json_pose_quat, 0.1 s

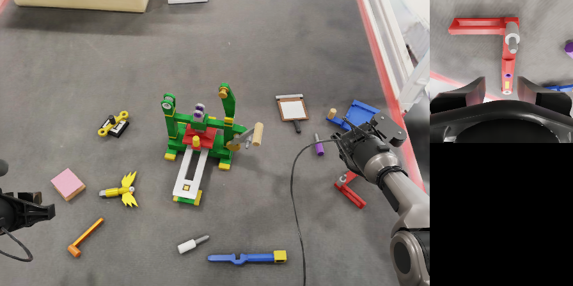R 445 -371 74, 27 -35 -90, 78 63 -1, 42. L 279 311 236, 67 2 -75, -3 100 1, 41. Camera 22 -23 795, 56 0 -83, 1 -100 0
{"right": {"position": [0.445, -0.371, 0.074], "rotation": [0.202, 0.418, 0.880, -0.101], "gripper": 0.042}, "left": {"position": [0.279, 0.311, 0.236], "rotation": [0.357, -0.013, 0.934, 0.008], "gripper": 0.041}}

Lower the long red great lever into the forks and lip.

{"right": {"position": [0.449, -0.373, 0.067], "rotation": [0.203, 0.420, 0.880, -0.095], "gripper": 0.041}, "left": {"position": [0.278, 0.311, 0.235], "rotation": [0.356, -0.015, 0.935, 0.006]}}
